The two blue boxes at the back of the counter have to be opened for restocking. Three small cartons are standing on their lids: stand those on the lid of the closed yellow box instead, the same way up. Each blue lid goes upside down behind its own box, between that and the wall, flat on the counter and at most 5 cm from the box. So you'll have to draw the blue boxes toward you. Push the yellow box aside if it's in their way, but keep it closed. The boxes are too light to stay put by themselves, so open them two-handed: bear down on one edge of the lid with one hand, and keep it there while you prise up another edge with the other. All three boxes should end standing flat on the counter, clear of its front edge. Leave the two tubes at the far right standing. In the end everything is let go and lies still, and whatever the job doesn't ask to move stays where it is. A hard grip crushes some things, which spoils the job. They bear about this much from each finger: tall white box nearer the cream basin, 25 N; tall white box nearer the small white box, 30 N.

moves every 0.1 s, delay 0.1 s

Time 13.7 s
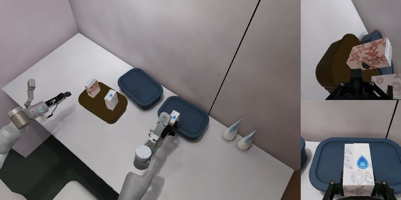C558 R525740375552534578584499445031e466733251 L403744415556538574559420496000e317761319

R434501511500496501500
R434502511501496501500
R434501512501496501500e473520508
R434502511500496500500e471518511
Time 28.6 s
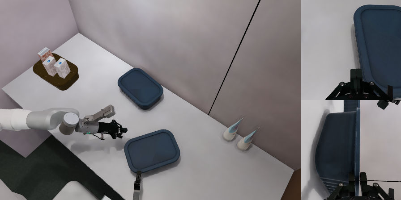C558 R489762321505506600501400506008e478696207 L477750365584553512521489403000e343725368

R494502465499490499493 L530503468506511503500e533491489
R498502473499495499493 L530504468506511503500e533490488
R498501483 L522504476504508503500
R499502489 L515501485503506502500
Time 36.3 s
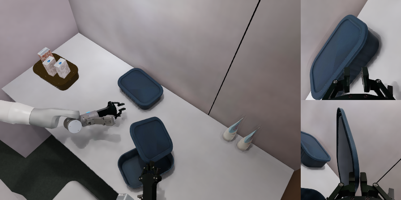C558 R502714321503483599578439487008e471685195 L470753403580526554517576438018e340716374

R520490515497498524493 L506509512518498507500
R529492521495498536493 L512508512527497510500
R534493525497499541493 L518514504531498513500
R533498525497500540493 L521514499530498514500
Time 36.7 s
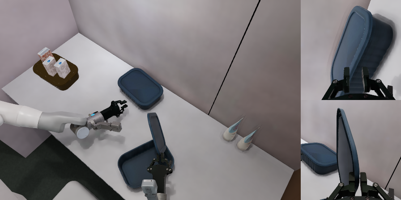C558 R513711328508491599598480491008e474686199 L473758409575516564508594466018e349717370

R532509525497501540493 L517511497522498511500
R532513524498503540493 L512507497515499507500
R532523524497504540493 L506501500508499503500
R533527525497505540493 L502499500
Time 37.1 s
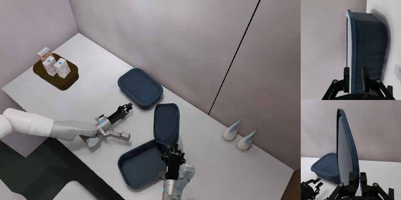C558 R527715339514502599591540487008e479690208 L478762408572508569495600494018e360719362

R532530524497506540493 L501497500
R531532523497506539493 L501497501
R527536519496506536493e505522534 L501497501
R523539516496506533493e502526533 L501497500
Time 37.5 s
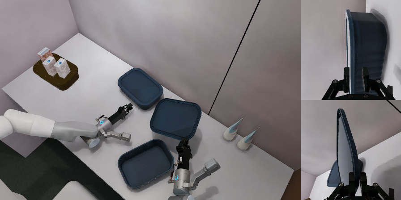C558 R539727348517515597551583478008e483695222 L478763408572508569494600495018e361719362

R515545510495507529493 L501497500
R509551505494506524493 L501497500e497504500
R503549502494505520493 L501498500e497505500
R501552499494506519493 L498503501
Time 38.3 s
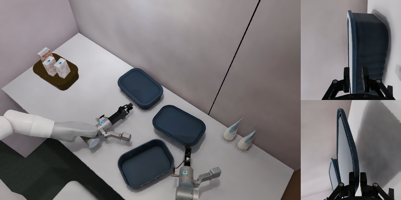C558 R545757352516537591494593463008e480714238 L479762408572507569495600495018e361720361

R501504498
R502503497
R501503497
R501502498
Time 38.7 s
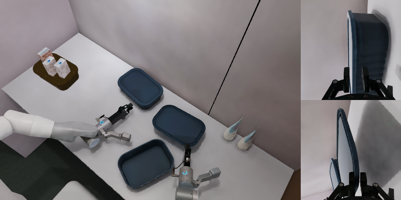C558 R545758352516537592493593464008e479715238 L479762408572507569495600495018e361720361

R501502498
hold
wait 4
R500505500 L502500503
R500510499 L504500505
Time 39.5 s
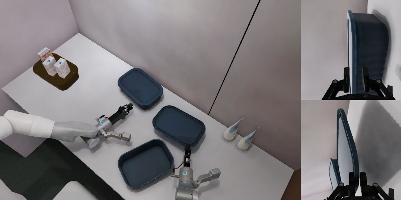C558 R545758352516537592494593464008e479715238 L479762408572507569495600495018e361720361

R497520499 L510500508
R495527500e491518511 L514501510
R496526500e490519512 L513500510
R496520501 L511500509
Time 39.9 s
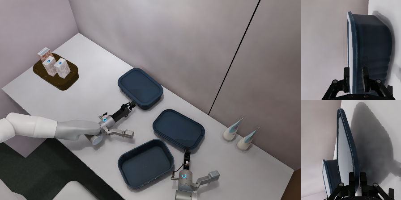C558 R545766351516538591495593463008e478718240 L482762412572507569495600495018e365720358

R497513502 L509500507
R498507502 L507500506
R498505502496499501514 L504500504
R499504502492499502500e496505507 L503500502
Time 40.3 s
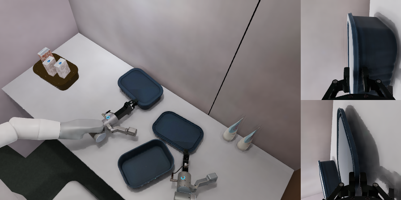C558 R544771351516538591493592462008e476721243 L486762415572507569495600495018e369720354

R499503502491500502513e496506508 L502500500500501500482
R498503503493501503500 L502500499500501500482
R497502503495500501500 L501500499500501500491
R498500503 L501500499500500500493
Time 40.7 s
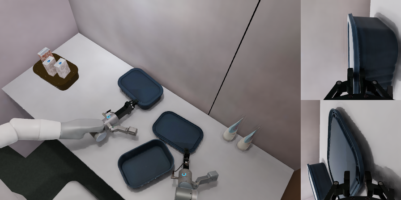C558 R545773350515549586491587451022e475722245 L486762415572507569495600495008e370721353

R498499503 L501500499500500500493
R498499502 L501500499500500500493
R498499502
R498499502
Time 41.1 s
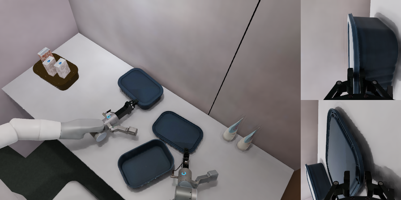C558 R544773351515550585491586450022e475722245 L486762415572507569495600495008e370721353

hold
hold
hold
hold
R499500498 L495500495500501500493
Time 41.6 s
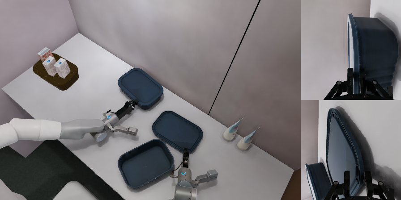C558 R544773351515550585491586450022e475722244 L486762415572507569495600495008e368720354

R499500495 L490500489
R500500488 L481500480500503500493
R500500483 L474500471500505500493
R500496480e494509481 L470500468499505500493
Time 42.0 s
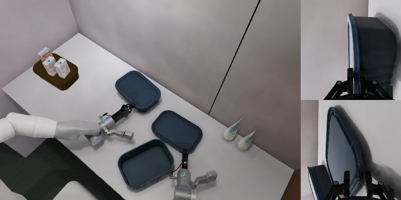C558 R543772349515550585491587451022e475723242 L481762409574507567495600496008e362720360

R499491478e493510480 L470500466499505500493
R497477478501499498500 L470500465500505500493
R496468476500497496500 L470501466500505500493e467506512
R499453477500494488500 L469501466500505500493e468507510
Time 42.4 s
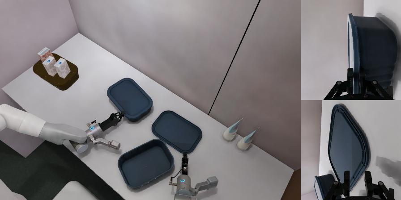C558 R542766341514550586493587451022e474724233 L469762395578507562495600496008e349720368

R499445479500491481500e500491472 L468501467499504500493
R490449488500487477500e499493478 L469501466499505500493
R481458497500485477500 L469501465500505500493
R464477511499482479495 L468501465500505500493
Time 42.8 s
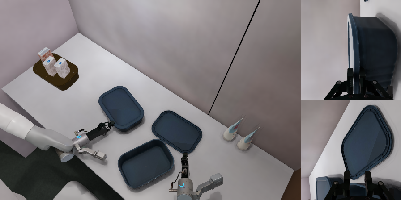C558 R539745336514545588524585453022e474721223 L456762382582507557494600496008e337722372

R454489521499480479495 L469501465499505500493
R444500528498478480493 L469501466500504500493
R443501531498478480495 L469501466500504500493
R441499533499478480493 L469501466499505500493
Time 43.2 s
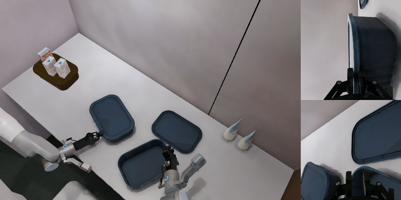C558 R520741344503544590561571463016e474720221 L444762368585506552494600497008e329723373

R441498533500478481495 L469501468499505500493
R442498533500478480500 L475502475
R443497533500478480500 L481502482
R442496534500478480500 L488501489
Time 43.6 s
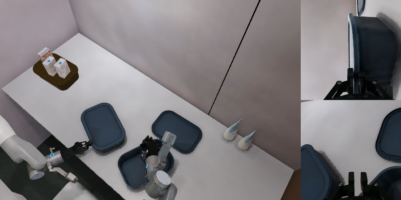C558 R497742357488547587586548486009e476720227 L434762357588506547495600497008e322725372

R443496535500479480500 L492501494
R444501536501479481491 L496501498
R446506536502479482491 L498501499
R450514536501480483500
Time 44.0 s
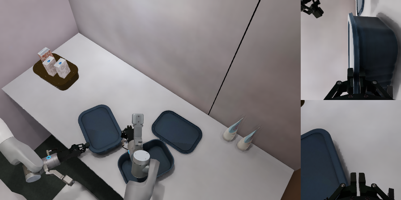C558 R475744371476553582597522514002e477718240 L431762354588506547495600496008e320726372

R453518536502480484500
R466514528502485488500
R478511519501491492500e494501524
R491504510500496496500e495503513
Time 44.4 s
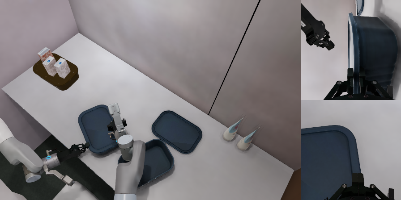C558 R458751383468557576593502537000e477717253 L431762354588506547495600496008e320726372

R496501504
R502500501
R502501500
hold
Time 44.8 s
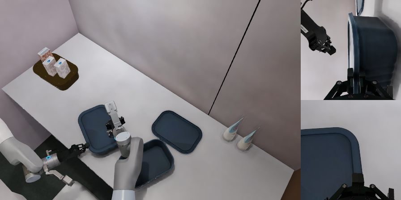C558 R457752385468558575592500540000e476718256 L431762354588507547495600496008e320726372

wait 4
R500503500
R500506499
R499512498
R499518498
R500519498
R499517498
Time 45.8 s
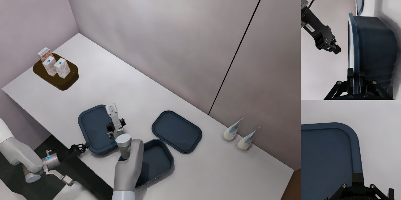C558 R457756384468557575592500540000e475719255 L431762354588507547495600496008e320726372

R499513499
R499511499
R499507500
R499506499
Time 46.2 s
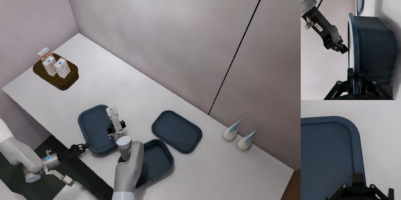C558 R456760384467557576592500540000e474721255 L431762354588507547495600496008e320726372

R500506499 L500500500500500501514
R500506498 L500499500500500501506
R500506498
R500506498 L501496501
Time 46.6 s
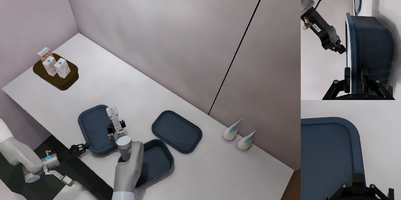C558 R456760384467557576592500540000e474721255 L431763354588508547493600496015e320725372

R499506497 L499496500
R499505497 L497497499
R498505497 L498496499
R498505497 L500495499
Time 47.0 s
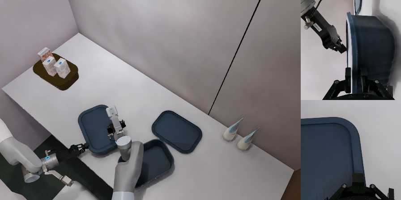C558 R456760384468556576592499539000e474721255 L430763354588508547493600496014e320725372

R498505497 L501492500
R498505497 L501489501
R498505497 L501486501501500498500
R497505496 L502484501502500497500
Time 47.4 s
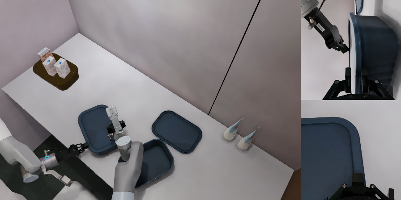C558 R456760384468556576592499539000e474721255 L430761354588508547493600496014e319724373

R497505496 L503482502503500496500
R497505496 L504480502503500495500
R497506496 L505483503502500495500
R497506496 L507485504502500496500
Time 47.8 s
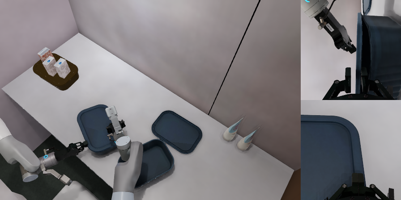C558 R456759384468556576592499539000e474721255 L430756354588504547497600498014e320724373

R497506496 L507488504502500497500e506494503
R497506496 L506490503
R496507495 L504493501501501498486
R497507496 L503495501501500499486
